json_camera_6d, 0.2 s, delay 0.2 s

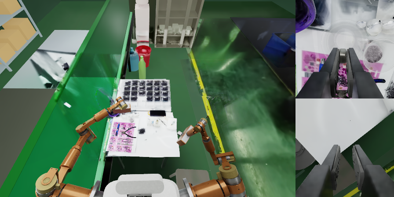R 266 332 1163, -22 48 85, 63 -60 49, 12. L -231 143 1336, -3 48 88, 99 -7 8, 6. Camera 1234, 1 -63 -78
{"right": {"position": [0.266, 0.332, 1.163], "rotation": [-0.748, -0.643, 0.168, 0.628, -0.601, 0.494], "gripper": 0.012}, "left": {"position": [-0.231, 0.143, 1.336], "rotation": [-0.103, -0.873, 0.477, 0.994, -0.075, 0.078], "gripper": 0.006}}

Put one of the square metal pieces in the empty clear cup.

{"right": {"position": [0.266, 0.332, 1.163], "rotation": [-0.747, -0.643, 0.169, 0.628, -0.601, 0.494], "gripper": 0.011}, "left": {"position": [-0.230, 0.166, 1.375], "rotation": [-0.103, -0.864, 0.493, 0.994, -0.074, 0.079], "gripper": 0.000}}
